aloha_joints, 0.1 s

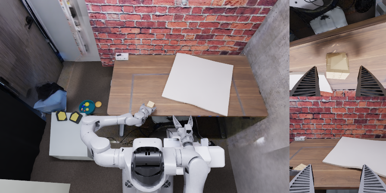R joints -126 10 7 -163 1 -17 12, 346 -260 239, 94 0 -34, -1 -100 -1, 119. L joints -4 43 96 -117 90 -9 -58, 529 -20 49, 67 -26 -69, 34 94 -3, 106. Camera -131 -1 1399, 49 2 -87, 0 -100 -2
[-0.068, 0.751, 1.670, -2.045, 1.573, -0.152, -1.009, 0.88, -2.197, 0.173, 0.128, -2.851, 0.022, -0.292, 0.201, 0.99]

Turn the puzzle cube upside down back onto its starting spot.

[-0.101, 0.841, 1.654, -2.220, 1.523, -0.175, -1.092, 0.90, -2.197, 0.173, 0.128, -2.851, 0.022, -0.292, 0.201, 0.99]
